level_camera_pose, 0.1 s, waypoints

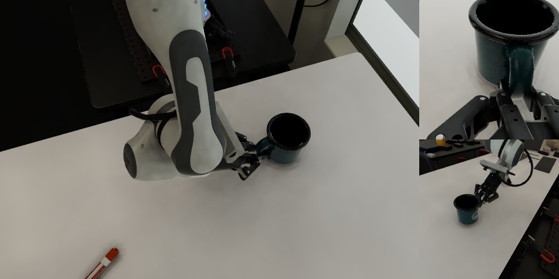R 124 787 426, 81 50 31, 36 0 -93, 23. Camera 825, 0 86 51, 100 0 0
R531697357581550531536500407023

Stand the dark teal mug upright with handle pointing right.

R531696356582549531535500406048
